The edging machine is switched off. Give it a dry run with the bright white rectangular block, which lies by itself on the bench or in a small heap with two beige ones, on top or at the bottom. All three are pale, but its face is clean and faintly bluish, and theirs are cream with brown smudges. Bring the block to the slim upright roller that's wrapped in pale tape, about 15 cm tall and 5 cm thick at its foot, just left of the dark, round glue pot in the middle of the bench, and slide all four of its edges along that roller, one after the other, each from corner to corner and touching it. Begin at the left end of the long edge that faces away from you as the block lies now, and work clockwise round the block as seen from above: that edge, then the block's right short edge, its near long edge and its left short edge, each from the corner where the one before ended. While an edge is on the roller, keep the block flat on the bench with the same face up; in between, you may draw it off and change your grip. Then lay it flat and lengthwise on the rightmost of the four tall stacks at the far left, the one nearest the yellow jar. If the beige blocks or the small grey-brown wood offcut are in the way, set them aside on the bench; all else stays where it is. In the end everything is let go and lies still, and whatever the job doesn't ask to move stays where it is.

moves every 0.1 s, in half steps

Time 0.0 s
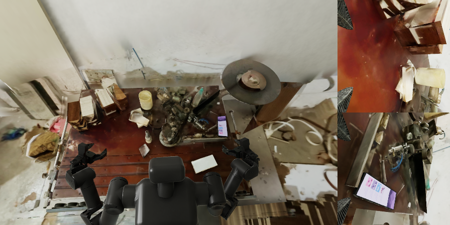C558 R604809381466559573591501541095e573799277 L383807376529558576593501464095e407794260

L500498502500502502500e496498501
L503496508499508506500e482492501
L510492513500516510500e464480500
L517490518498524514500e447470500
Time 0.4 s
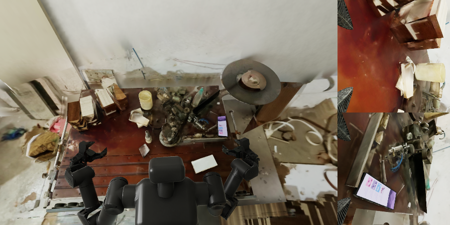C558 R604809381466559573591501541095e573799277 L384805378532559574590506457095e402791261

L519490519495530521500e434458504
L526490522496536523500e422446508
L534494521494540525500e417434513
L537502516490542526500e416422519
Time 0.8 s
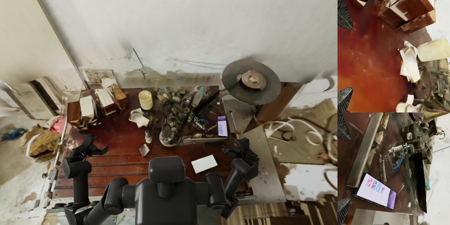C558 R604809381466559573591501541095e573799277 L391802383540567563573518434095e387779263

L544508511490546526500e415412527
L543514505488548524500e422404534
L544520495484548525500e428396546
L541522490483548523500e439390552
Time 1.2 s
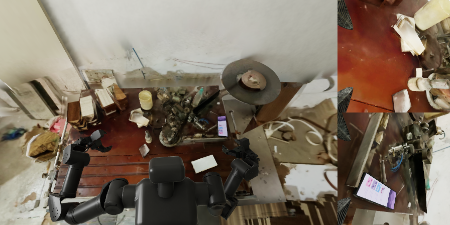C558 R604809381466559573591501541095e573799277 L401803384546579542542522412095e372760271

L540526484481546521500e450390558
L533530479481542519500e464392564
L529528475480540517500e476396565
L522528472480534517500e488402567
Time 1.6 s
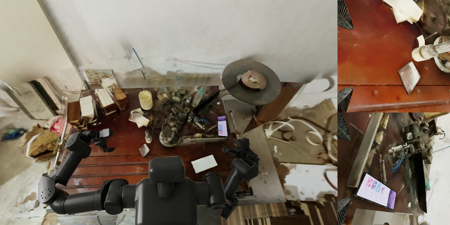C558 R604809381466559573591501541095e573799277 L409808380544588517511514402095e365738283

L516524473482530515500e498412563
L514520474484528513500e505424560
L509518478485522510500e509434555
L502510486489516510500e511448545
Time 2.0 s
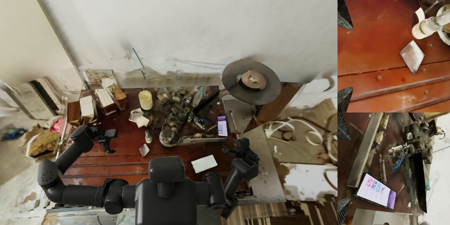C558 R604809381466559573591501541095e573799277 L412811375539592500492503400095e365724294

L501506492493512507500e509464533
L501506492494506503500e507480519
L497504496e503492508
hold
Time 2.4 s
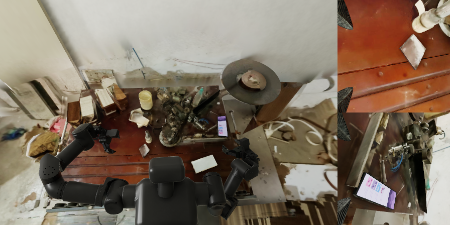C558 R604809381466559573591501541095e573799277 L412812374537593496488500401095e367719298

hold
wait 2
L517502491501516508500
L531504479502530514500
L544506473502538516500
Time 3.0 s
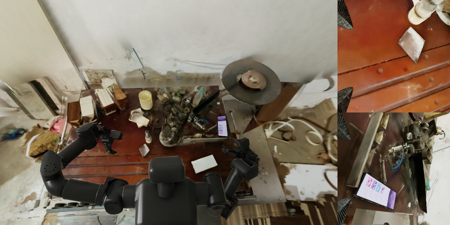C558 R604809381466559573591501541095e573799277 L416812371530595493475500403095e368716301

L547510474504536514500
L551510476504536514500
L551512478504538514500
L554514483506538515500
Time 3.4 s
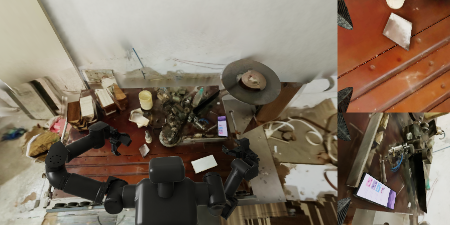C558 R604809381466559573591501541095e573799277 L426814368517598491451500413095e373709310

L558518485506536515500
L563522490508538513500
L564526496508538511500
L565530502508536511500
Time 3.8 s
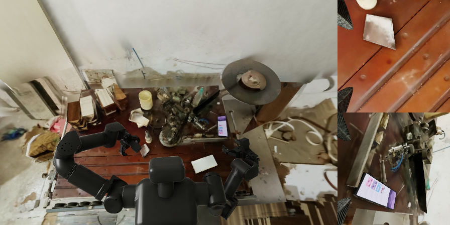C558 R604809381466559573591501541095e573799277 L438819368506600495430500428095e381704322

L564530508507532509500
L549524504505524507500
L538520508503516506500
L532520513502512502500
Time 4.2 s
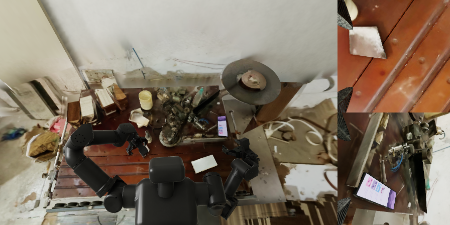C558 R604809381466559573591501541095e573799277 L447823370501600498420499440095e391703332

L529518516504508501500
L522514511502506502500
L519510507502506502500
L515510508
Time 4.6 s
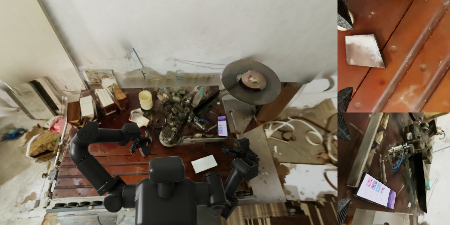C558 R604809381466559573591501541095e573799277 L451826372500600500418500443095e395704337

L513508506500504500500
L511506506
L511506506502504502500
L511506504
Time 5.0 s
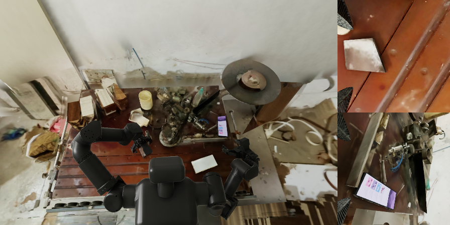C558 R604809381466559573591501541095e573799277 L453827373499600501417499445095e397704339

L510506502
L509504503500502500500
L504502501
hold
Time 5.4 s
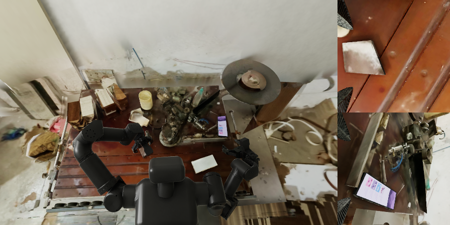C558 R604809381466559573591501541095e573799277 L454828374499600501416499446095e399705340

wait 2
L500518502500498500500
L499536504500496500500
L498536500
L498528498
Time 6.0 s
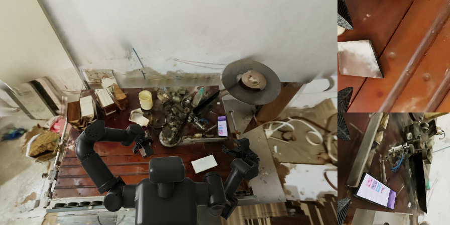C558 R604809381466559573591501541095e573799277 L455833374499600501417500444095e400708342

L498524498
L498524500
L498516498
L498506500
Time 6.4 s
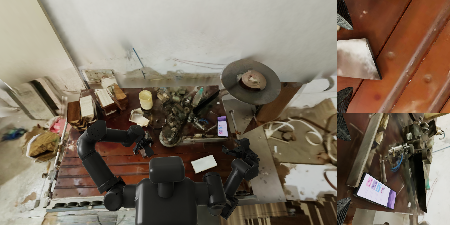C558 R604809381466559573591501541095e573799277 L455836374499600501417500444095e401710343

L498502500500498500463
L498502500500500500463
L498502498500500500467
L498500500500500500482
